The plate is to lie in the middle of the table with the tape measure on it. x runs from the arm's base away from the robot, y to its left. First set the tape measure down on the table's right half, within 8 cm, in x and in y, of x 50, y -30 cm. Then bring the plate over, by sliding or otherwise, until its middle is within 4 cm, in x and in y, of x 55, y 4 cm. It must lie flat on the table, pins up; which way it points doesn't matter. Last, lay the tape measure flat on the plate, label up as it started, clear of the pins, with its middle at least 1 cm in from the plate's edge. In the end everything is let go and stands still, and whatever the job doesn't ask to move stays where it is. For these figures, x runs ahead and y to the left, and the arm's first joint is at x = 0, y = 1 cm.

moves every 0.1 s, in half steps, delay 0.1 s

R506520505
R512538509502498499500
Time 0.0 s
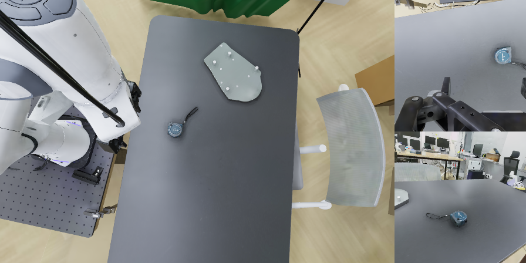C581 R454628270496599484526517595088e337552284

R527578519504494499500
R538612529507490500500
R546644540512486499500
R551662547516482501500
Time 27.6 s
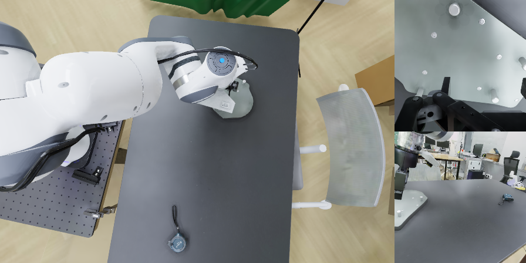C581 R515699329506598520405500530088e429569270

R601480624472526509500
R614502635473524511500
R609536615480518507500
R604566592488514507500
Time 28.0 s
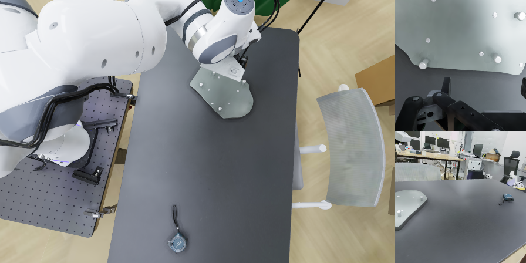C581 R522691346502600504408500540088e431572284

R583582552495510504500
R565582526498508501500
R549556511
R536530505
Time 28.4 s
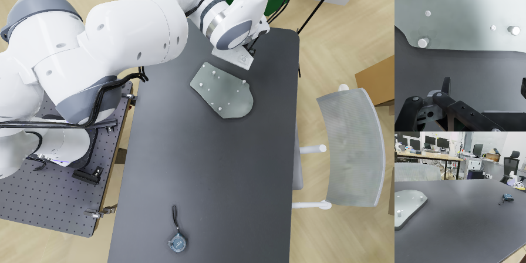C581 R530702354499600500410499544088e439586292

R529510508
R526502510
R523502510
R522504509
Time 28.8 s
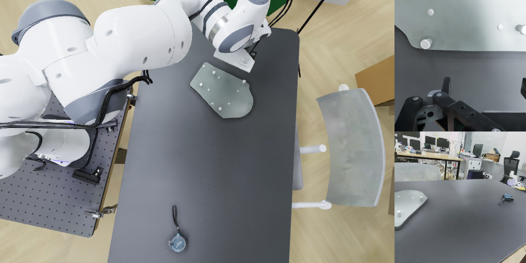C581 R531702354499600500410499544088e440588292

R519506508
R519506508
R519506508
R519506508
R519506508
R519506508
R518508507
R515510506
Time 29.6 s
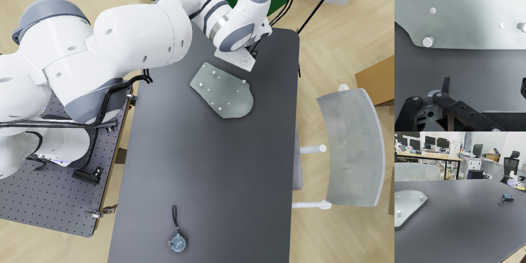C581 R533702354500600499411501545088e440589293

R509508505
R507506502
R506502501
R503500500
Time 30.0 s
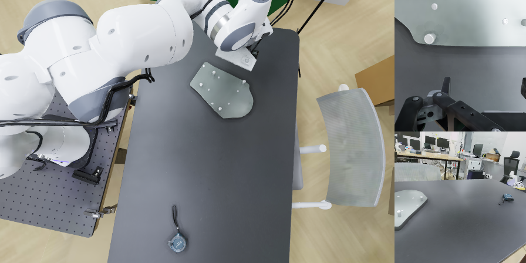C581 R533703355500600499411501545088e441591294

R503500500
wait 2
R500518497
R501532494
R500558493
R502576493502502499500
R505584496
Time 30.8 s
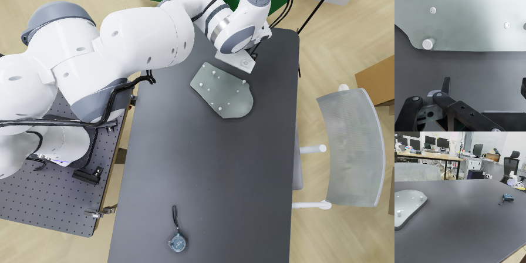C581 R533707353499600499411500545088e442592294

R506584501
R502560493
R502536486
R499512478
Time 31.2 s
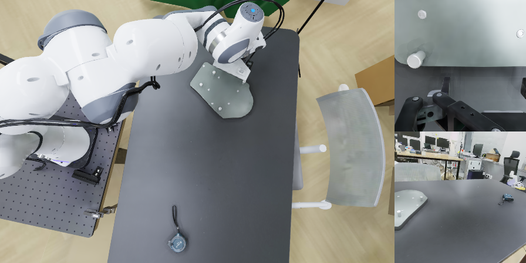C581 R532719352499600499411499546088e444597295

R494498472
R479494460503496498500
R466492446502492499500
R451488427502486499500
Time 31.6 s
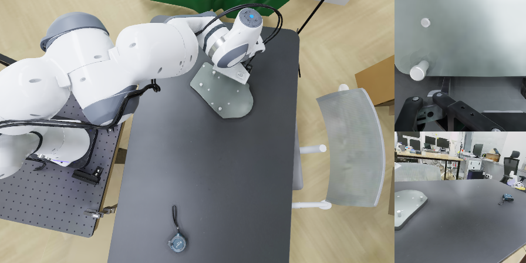C581 R532721349500600499411500546088e444597293

R439486411502482499500
R428486394500478500500
R421486381500476503500
R419486375500476503500
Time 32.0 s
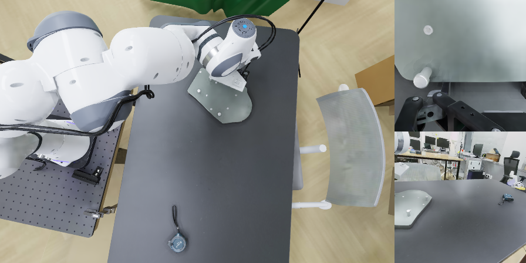C581 R528721342502600500409502541088e443591289

R419486375500476503500
R422486379500476503500
R423486380500476503500
R427486382501476502500
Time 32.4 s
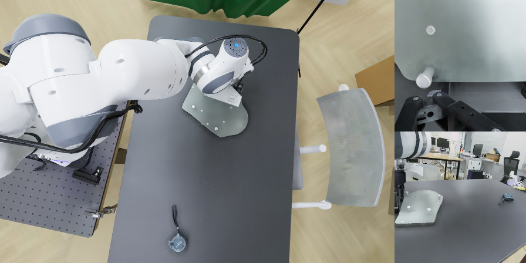C581 R521721327501600499406501533087e440583281

R431486384500476500500
R432484383500476500500
R435484383500476500500
R437484382500476500500
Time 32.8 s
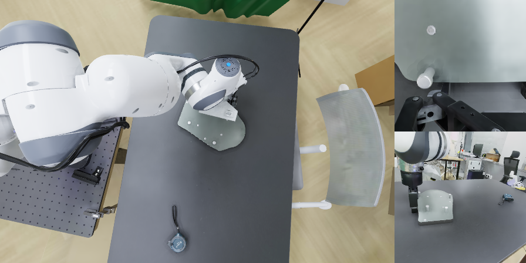C581 R515721313500600499403500524087e437578274

R441484381500476500500
R444484382500478500500
R447482382502478499500
R451482381502478499500
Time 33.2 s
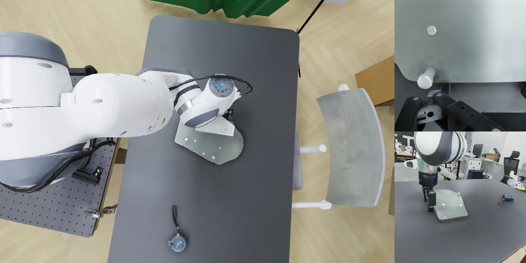C581 R511721299500600499401500515087e434574267

R452484383502478499500
R459484391500478500500
R462486398500480497500
R468484419500484497500
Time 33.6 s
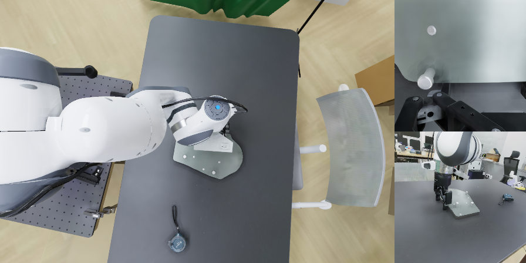C581 R507721284499600500400499506088e431572260

R471484436500486497500
R473484458500490497500
R476484473500492497500
R478484481500492497500
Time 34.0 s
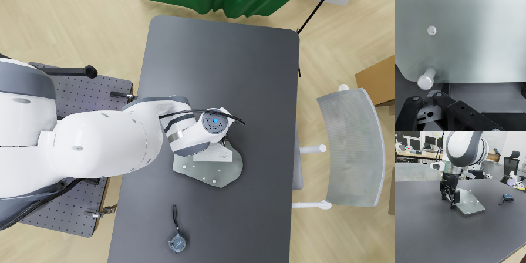C581 R506721277499600500400499502088e430571256

R478484481500494497500
R478484481500494497500
R478484481500494497500
R478484481500494497500
R478484481500494497500
R479486483499494498500
R483488485
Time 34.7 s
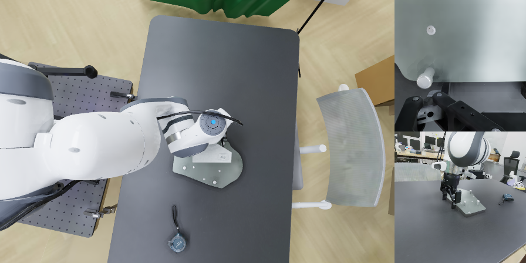C581 R505720275500600500400500500087e429570256

R490492493
R496496498
hold
hold
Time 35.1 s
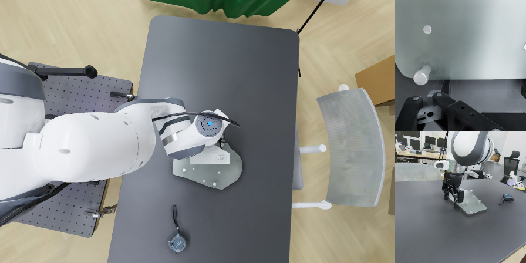C581 R503719274501600500400501499087e427568255

hold
R500480510
R500460520
R499416521
R496380524
R489352509502504503500
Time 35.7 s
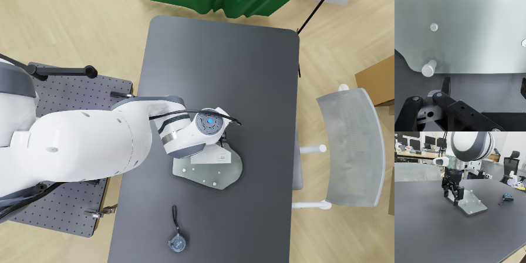C581 R504714275502600499400502498087e424565256

R483340491502506503500
R469368443502514503500
R458402403501522502500
R449448368504532502500
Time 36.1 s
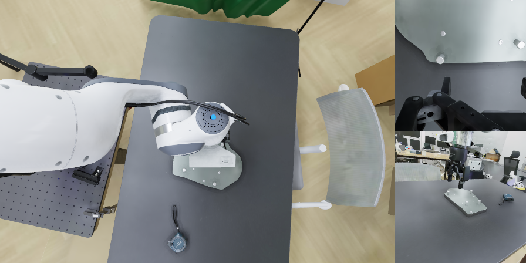C581 R503692269501600498400501502087e410555259

R448480351506538501500
R450496344508544501500
R458502343509548498500
R466500344508550497500
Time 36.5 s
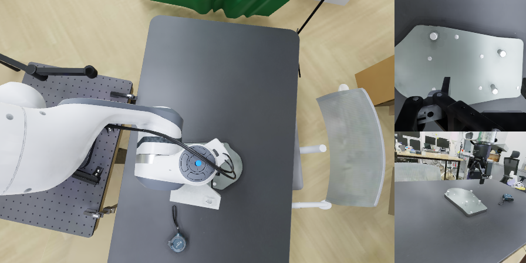C581 R492688239499600496403500523087e401551258

R472498345508550497500
R476496347506550495500
R482494345508550494500
R488496343508548494500
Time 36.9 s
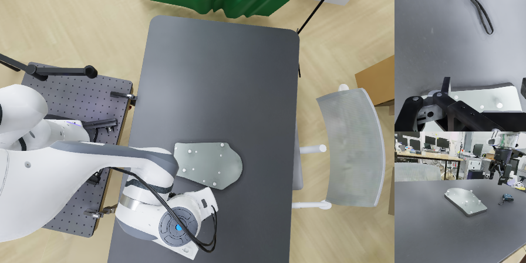C581 R483687211498600496411500546087e398551252

R492502339508544494500
R496522347509538495500
R502540355510532497500
R514574393510520497500
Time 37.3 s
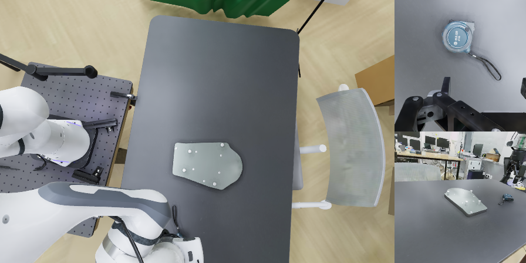C581 R476686188499600495421503561087e397552246

R524602426510510497500
R533604464510504497500
R539594485508500497500
R539564495
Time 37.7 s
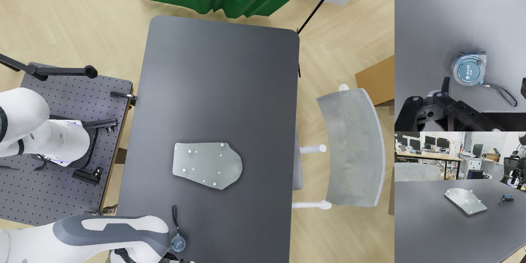C581 R473698176499600499426500567087e401558236

R536538495
R534518494
R531510494
R530512497
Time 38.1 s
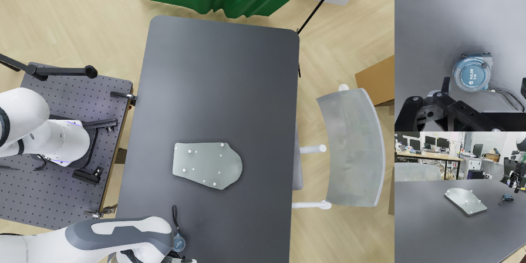C581 R474701176500600500426500567087e403561232

R527512499
R527514499
R527514499
R527514499
R527514499
R527514499
R526514500
R520514500
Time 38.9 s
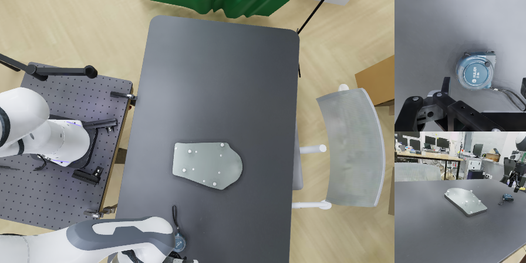C581 R476701176500600500425500566087e404562232

R512512499
R503506498
hold
R497496500
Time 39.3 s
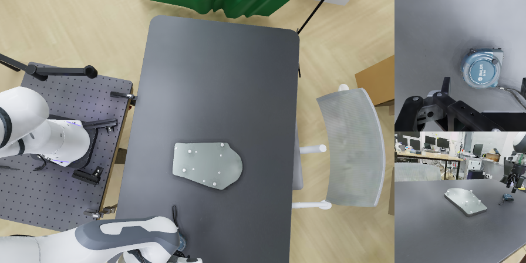C581 R478703175500600500425500566087e406563231

R498494501
R498494501
R497494502
R497494502
R497494502
R497494502
R497494502
R498510504
R498528504
R498548504
R496568505
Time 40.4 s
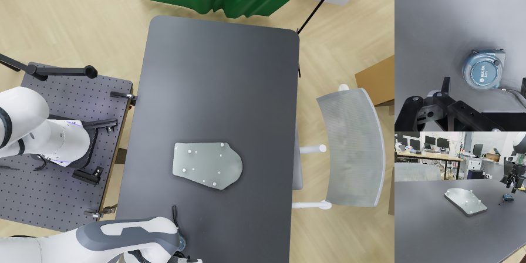C581 R478704175501600500425501566087e406564230

R496572505
R497568502
R500556500
R503544498
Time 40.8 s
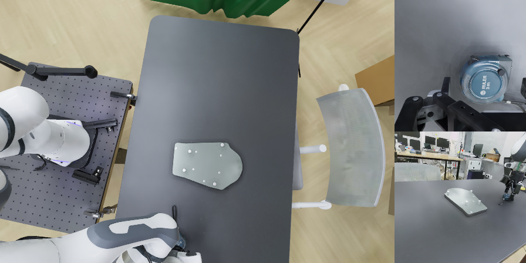C581 R477715176501600501424500565087e409569227

R505528496498504501460
R505518496498504501460
R503504498498504501460
R503494498498504501467
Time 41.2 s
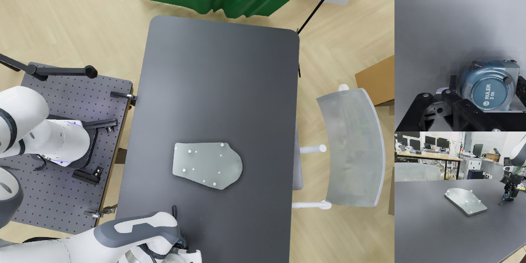C581 R478718176501600501424500566067e411571225

R502490499498504501479
R500484500498504501479
R500468500498504501479
R498450501
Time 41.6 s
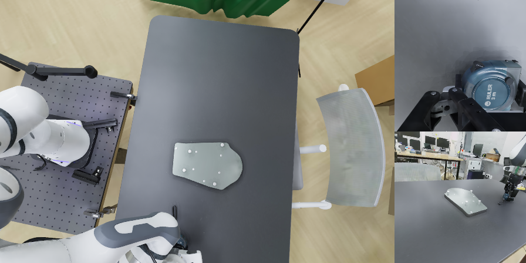C581 R478718175501600500425501566061e410570226

R499420511
R500398523
R501396537
R501406550
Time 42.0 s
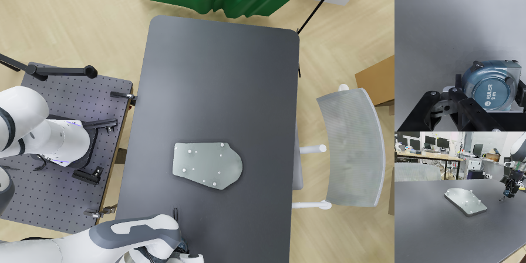C581 R481708174501600498424502565061e409567229

R493436546504504502490
R486462541504506502490
R483482531504506502490
R484490525506506501490
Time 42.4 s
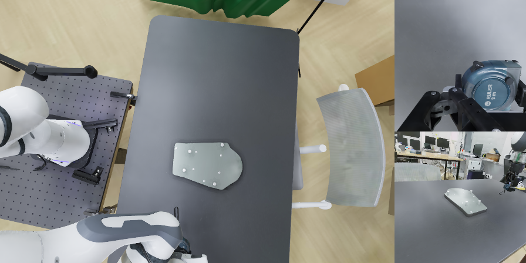C581 R481701177501600497424502565061e406563233

R487492523506506501490
R489490519506506501490
R491488517506506501490
R491488517506506501490
R491488517506506501490
R491488517506506501490
R491488517506506501490
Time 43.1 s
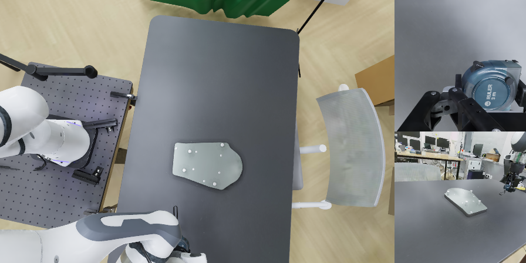C581 R481702178500600498424502565061e406562233

R492488516503506500490
R494488512
R495490509
R495494506
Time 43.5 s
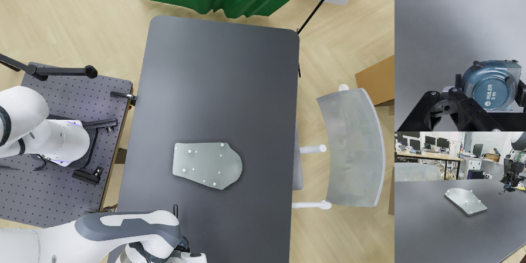C581 R480701180500600499425500566061e406562234

R496496505
R496498505
R498498504
R497498502
R497496502
R497496502
R498496501
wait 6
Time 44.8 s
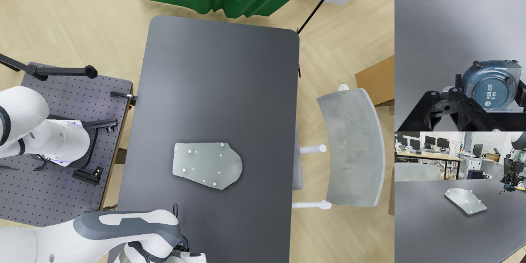C581 R480700180500600499426500567061e405561234

hold
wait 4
R505488516
R512474531
R524454570
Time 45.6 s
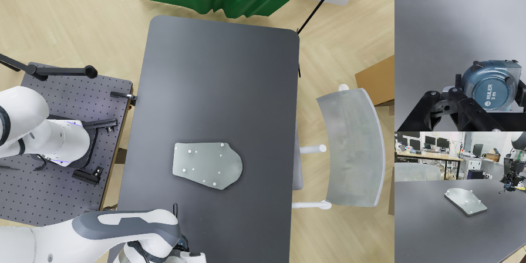C581 R480699182500600500426500567061e405560236

R535438602
R547442636
R552454657
R555474670
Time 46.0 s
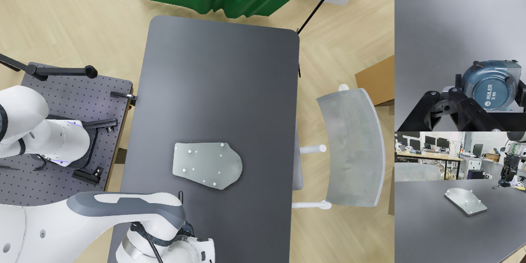C581 R487692199500600500426500567061e404556243

R555488670
R557498666
R559500662
R561508655
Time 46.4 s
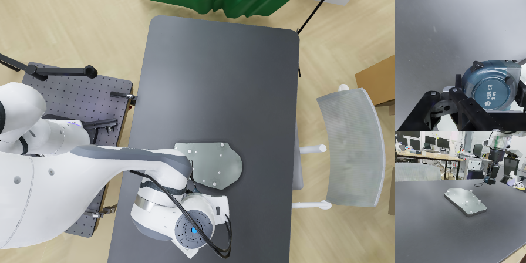C581 R496690226499600501426499567061e405554252

R562516649
R553550618
R548584589
R540608545
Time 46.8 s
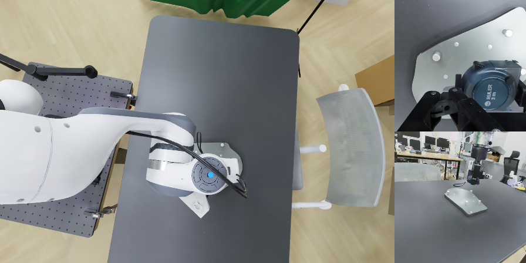C581 R501691247499600501427499568061e408554256

R534622514
R531608491
R531588484
R535566486496496495490
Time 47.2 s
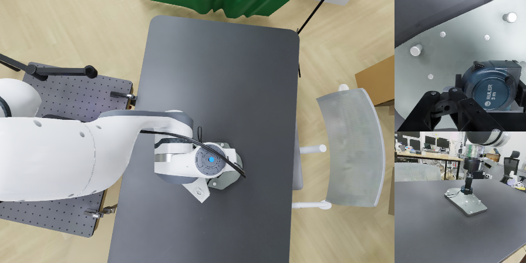C581 R501707252498600502427498568061e417560254

R534552489496496495490
R532536493495494496490
R528526494495494496490
R528520494495496496490
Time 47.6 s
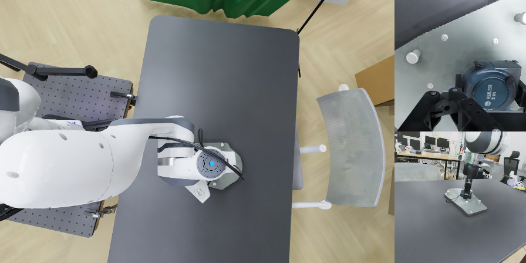C581 R502711251498600502427497568061e420563252

R527518492495496496490
R524518492495496496490
R524518492495496496490
R524518492495496496490
R524518492495496496490
R524518492495496496490
R521518494495496496490
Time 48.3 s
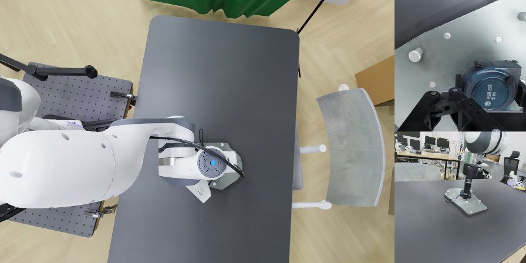C581 R503711251499600501427498568061e421564252

R516516498
R507510500
R504504499
hold
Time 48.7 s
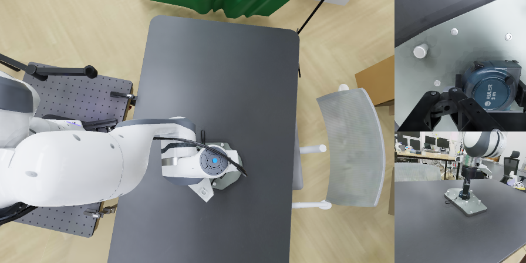C581 R505713251500600500426500567061e423566252

hold
hold
R500500497500500500527
R499500498500500500527
R500500500500500500527
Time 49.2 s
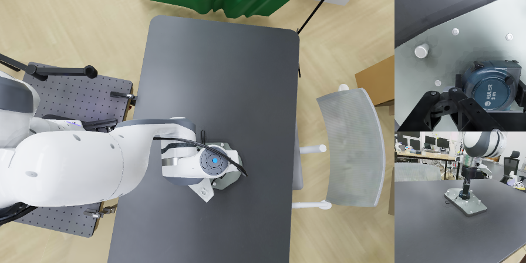C581 R505713251500600500426500567065e423566252

R500500500500500500519
R497502500500500500508
hold
hold
